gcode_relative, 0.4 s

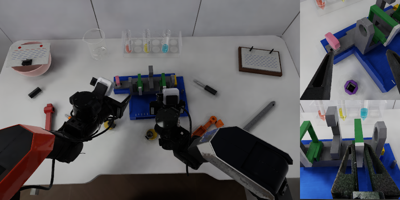R 413 -35 103, 98 5 -17, 5 -100 0, 9. L 398 112 105, 82 -45 -36, -48 -88 0, 67. Camera 68 17 696, 46 -1 -89, -1 -100 0

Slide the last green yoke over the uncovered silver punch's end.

T1 G91 G1 X1.4 Y0.3 Z0.9 A-0.1 B-0.2 C-0.2 S0.0
T2 G91 G1 X0.0 Y0.0 Z0.0 A0.0 B0.0 C0.0 S66.7
